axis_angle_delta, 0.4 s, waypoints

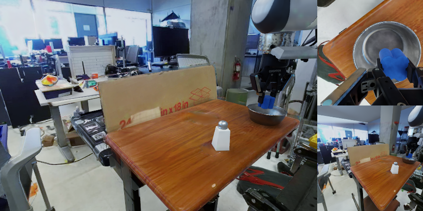R 495 -209 80, 0 0 -100, 54 84 0, 38. Camera 260 419 263, 76 -55 -34, -59 -81 -1

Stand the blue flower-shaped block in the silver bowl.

position: -0.5 -0.1 0.3; rotation: -0.25 0.19 -0.95 1.6; gripper: 0.0
